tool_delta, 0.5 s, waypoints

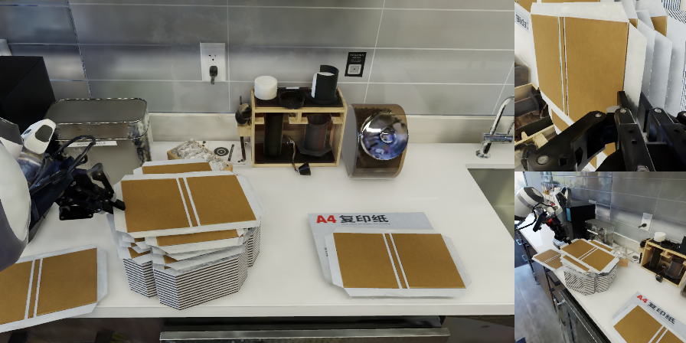R -261 584 626, 66 71 25, -66 71 -25, 13. Camera 777, 1 62 79, 100 -2 0

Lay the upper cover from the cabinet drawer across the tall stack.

R494518504497501500487
